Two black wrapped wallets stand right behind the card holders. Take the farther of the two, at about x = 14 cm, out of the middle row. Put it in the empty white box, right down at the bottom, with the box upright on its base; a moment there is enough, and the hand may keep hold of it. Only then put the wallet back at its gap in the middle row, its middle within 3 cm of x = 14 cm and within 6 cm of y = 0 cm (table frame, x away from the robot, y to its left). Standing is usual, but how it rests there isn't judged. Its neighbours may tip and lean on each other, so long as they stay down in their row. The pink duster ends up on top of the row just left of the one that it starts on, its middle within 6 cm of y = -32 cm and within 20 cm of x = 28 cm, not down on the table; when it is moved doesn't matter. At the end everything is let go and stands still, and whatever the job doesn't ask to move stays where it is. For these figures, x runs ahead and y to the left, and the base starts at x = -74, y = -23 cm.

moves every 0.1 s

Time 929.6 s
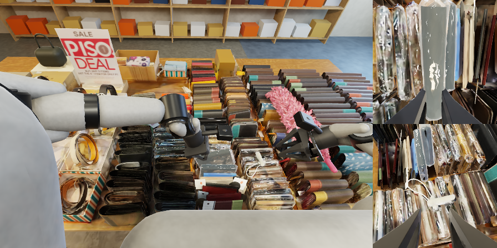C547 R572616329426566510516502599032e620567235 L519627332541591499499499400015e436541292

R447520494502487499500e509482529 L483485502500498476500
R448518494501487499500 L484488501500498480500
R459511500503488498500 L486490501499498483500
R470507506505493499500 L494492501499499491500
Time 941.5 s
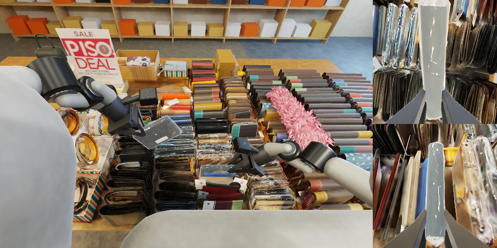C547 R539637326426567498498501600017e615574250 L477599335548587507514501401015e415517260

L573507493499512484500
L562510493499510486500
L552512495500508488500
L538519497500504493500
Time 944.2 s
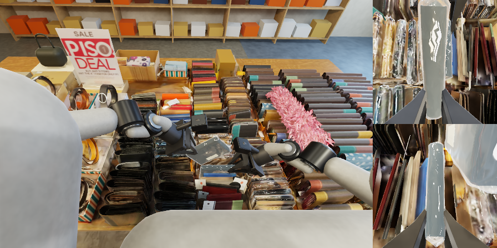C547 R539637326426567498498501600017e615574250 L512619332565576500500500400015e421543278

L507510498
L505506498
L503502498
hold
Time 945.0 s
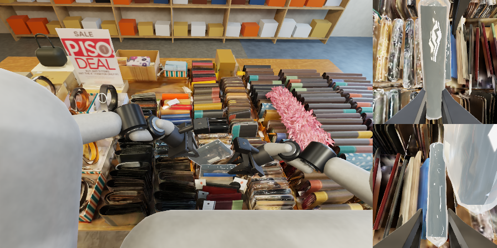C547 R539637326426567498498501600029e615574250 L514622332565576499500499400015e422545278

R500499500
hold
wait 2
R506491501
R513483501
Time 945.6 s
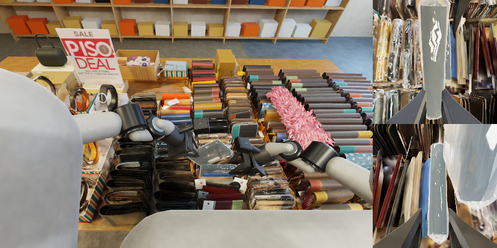C547 R540635326425566498499501600029e616572250 L514622331565576499500499400015e422545278

R523478502501501499500
R526476501501502499500
R538477501500505499500 L504503500499500508500
R549476502499507499500 L508507500499500516500
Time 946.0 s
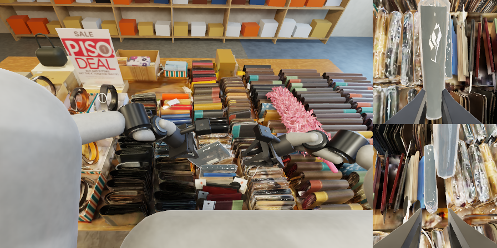C547 R552623328424565503504499600029e623556251 L514624331558581499501498400015e425546281

R556477502499508497500e511402521 L515506501500501521500
R558479501498509496500e498402525 L516507501501502523500
R556475507500509496500 L517508501501502523500
R547475510502506496500 L517508502500501522500
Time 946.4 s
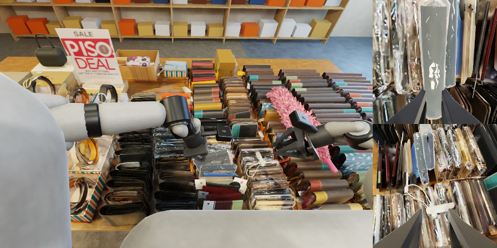C547 R571614330426566511514499599029e624525257 L518628331532595498502497400015e436547292

R530489500499505499500 L517511501500501522500
R520491502500503499500 L517513501500502522500
R509492502 L515511499500502515500
R504496501 L511507500500501508500
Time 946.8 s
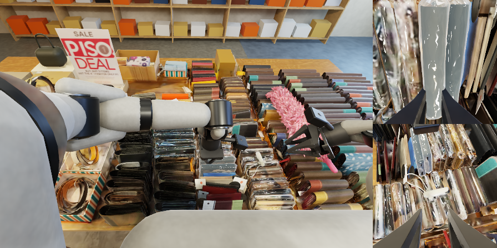C547 R580611330427567515519500598029e622518257 L524634332504600499501499400015e456550302

L504508498499500503500
L498510499
L498507497
L497504498
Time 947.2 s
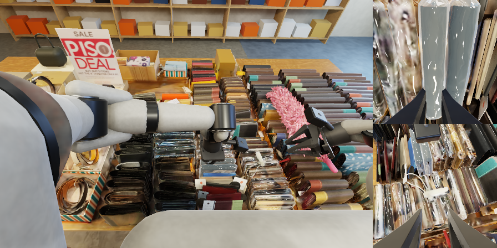C547 R580611330427567515519500598029e622518257 L524637332501600498502498400015e458551303

L498501499
L498501499
L498501499
L498501499
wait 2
L499500498500500501514
L499500498500500501507
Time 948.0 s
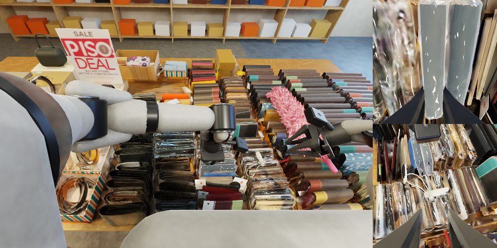C547 R580611330427567514519500598029e622518257 L524637332501600498502498400021e458551303

L500500498
hold
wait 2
L501493499
L501487499
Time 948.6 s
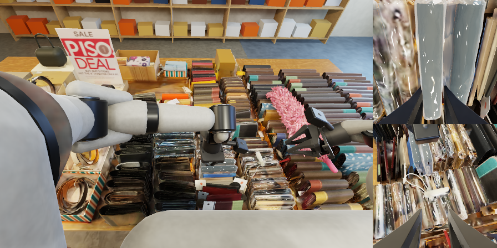C547 R580611330427567514519500598029e622518257 L524637332500600498502498400022e459551303

L500482501
L501479501
L502467499
L504454499e498467504
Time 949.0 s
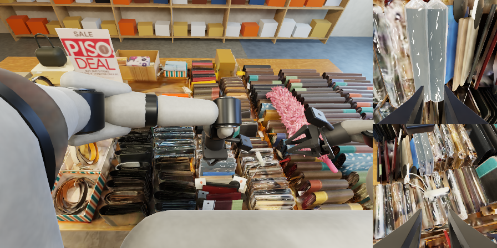C547 R580611330427567514519500598029e622518257 L525628329500600496501496400022e458546303

L508443502e500459505
L508439504
L506452502
L503467500
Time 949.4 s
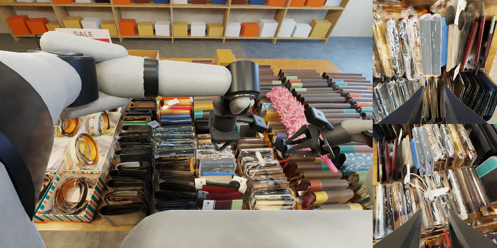C547 R580611330427567514519500598029e622518257 L528610330501600499501499400022e459534305

L499484500
L500491501e499489499
L500494502e499491499
L500495505
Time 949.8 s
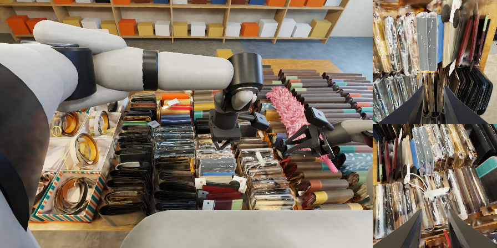C547 R580611330427567514519500598029e622518257 L528607328500600497502497400022e459531305

L501497503
L501497503
L501497502
L500497502
L500498501
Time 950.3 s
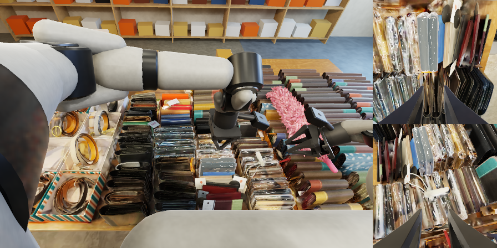C547 R580611330427567514519500598029e622518257 L528606328500600497502497400022e459531305

hold
hold
hold
hold
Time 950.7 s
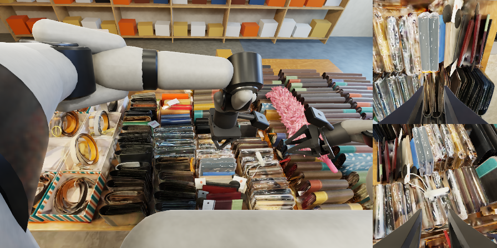C547 R580611330427567514519500598029e622518257 L528606329500600498502498400022e459531305

hold
hold
hold
hold
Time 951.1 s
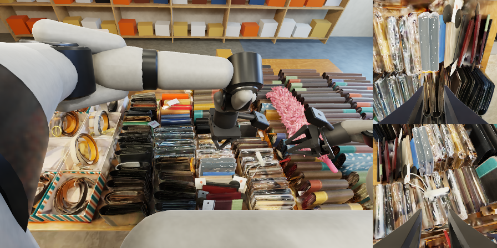C547 R580611330427567514519500598029e622518257 L528606329500600498502498400022e459531305

hold
hold
hold
hold
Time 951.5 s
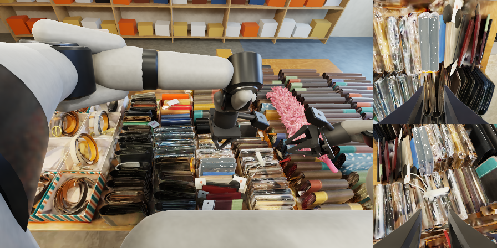C547 R580611330427567514519500598029e622518257 L528606329500600498502498400022e459531305

done
